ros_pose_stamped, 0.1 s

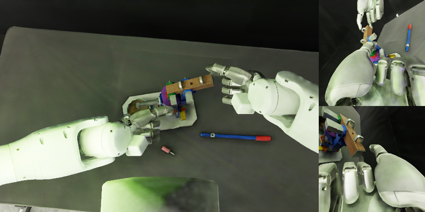R 511 -137 236, 33 89 -30, -3 33 94, 37, tips -53 -67 200, -50 -112 199, -29 -74 101, -9 -77 96, 10 -85 87. L 413 -29 197, 29 -96 -3, -1 3 -100, 22, tips -43 81 194, -43 110 193, -23 80 98, -2 81 92, 15 86 84. Camera 175 2 1053, 28 0 -96, 0 -100 0
right_pose: {position: {x: 0.5112, y: -0.1374, z: 0.2362}, orientation: {x: 0.084, y: 0.803, z: 0.571, w: 0.147}}
right_gripper: {position: 0.0369}
right_thumb: {thumb_x: -0.0529, thumb_y: -0.0671, thumb_z: 0.2002}
right_index: {index_x: -0.0498, index_y: -0.1123, index_z: 0.1989}
right_middle: {middle_x: -0.0291, middle_y: -0.0735, middle_z: 0.1006}
right_ring: {ring_x: -0.0090, ring_y: -0.0767, ring_z: 0.0960}
right_little: {little_x: 0.0105, little_y: -0.0847, little_z: 0.0871}
left_pose: {position: {x: 0.4133, y: -0.0292, z: 0.1971}, orientation: {x: -0.104, y: 0.709, z: -0.690, w: 0.101}}
left_gripper: {position: 0.0215}
left_thumb: {thumb_x: -0.0435, thumb_y: 0.0806, thumb_z: 0.1943}
left_index: {index_x: -0.0431, index_y: 0.1095, index_z: 0.1931}
left_middle: {middle_x: -0.0232, middle_y: 0.0802, middle_z: 0.0980}
left_ring: {ring_x: -0.0022, ring_y: 0.0811, ring_z: 0.0925}
left_little: {little_x: 0.0149, little_y: 0.0858, little_z: 0.0840}

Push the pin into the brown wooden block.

right_pose: {position: {x: 0.5193, y: -0.1462, z: 0.2389}, orientation: {x: 0.050, y: 0.816, z: 0.558, w: 0.141}}
right_gripper: {position: 0.0394}
right_thumb: {thumb_x: -0.0526, thumb_y: -0.0680, thumb_z: 0.2000}
right_index: {index_x: -0.0496, index_y: -0.1118, index_z: 0.1988}
right_middle: {middle_x: -0.0291, middle_y: -0.0733, middle_z: 0.1008}
right_ring: {ring_x: -0.0090, ring_y: -0.0768, ring_z: 0.0960}
left_pose: {position: {x: 0.3983, y: -0.0222, z: 0.1922}, orientation: {x: -0.067, y: 0.719, z: -0.683, w: 0.104}}
left_gripper: {position: 0.0240}
left_thumb: {thumb_x: -0.0433, thumb_y: 0.0810, thumb_z: 0.1941}
left_index: {index_x: -0.0430, index_y: 0.1094, index_z: 0.1930}
left_middle: {middle_x: -0.0232, middle_y: 0.0801, middle_z: 0.0981}
